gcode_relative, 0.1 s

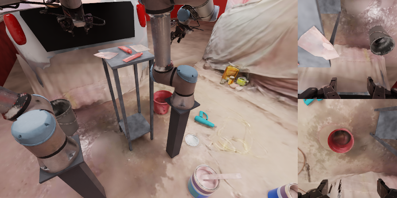R 407 -579 875, 40 7 -91, -8 100 4, 88. L 350 89 1055, 65 -2 -76, 1 100 -2, 59. Camera -452 149 1213, 67 -38 -64, -50 -86 -2

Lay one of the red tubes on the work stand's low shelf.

T1 G91 G1 X-4.5 Y-6.3 Z-15.8 A0.3 B0.1 C0.5 S87.6
T2 G91 G1 X-4.6 Y-28.2 Z-4.6 A0.1 B-1.6 C0.2 S59.6
